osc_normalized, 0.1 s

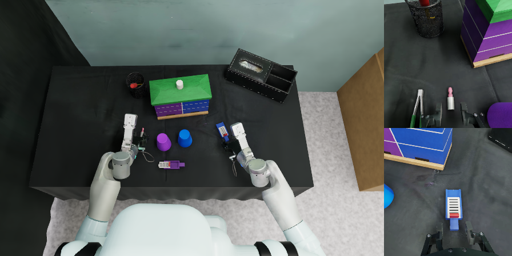R 439 -194 54, 71 29 -64, 38 -93 0, 38. L 462 188 56, 70 -7 -71, -10 -100 0, 32. Camera 46 -43 1177, 37 0 -93, 0 -100 -1

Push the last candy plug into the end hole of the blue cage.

[0.025, 0.002, -0.059, 0.000, 0.000, 0.000, -0.10, 0.020, -0.003, -0.059, 0.000, 0.000, 0.000, 0.09]
